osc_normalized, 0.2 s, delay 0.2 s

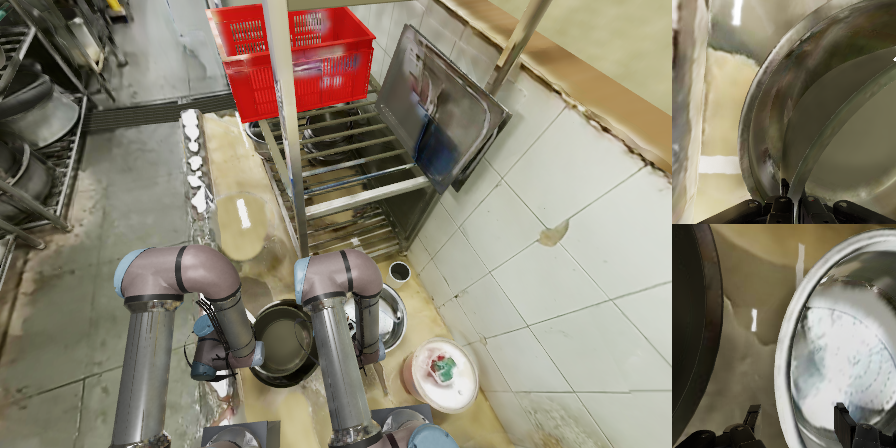R 345 -113 150, 11 -29 -95, 34 -89 31, 62. L 292 277 179, -22 -33 -92, 44 -87 20, 4. Camera 133 -9 1432, 53 -8 -85, -8 -100 4

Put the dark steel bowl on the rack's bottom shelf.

[0.000, 0.000, 0.000, 0.000, 0.000, 0.000, -0.42, -0.006, 0.018, 0.062, 0.000, 0.000, 0.000, 1.00]
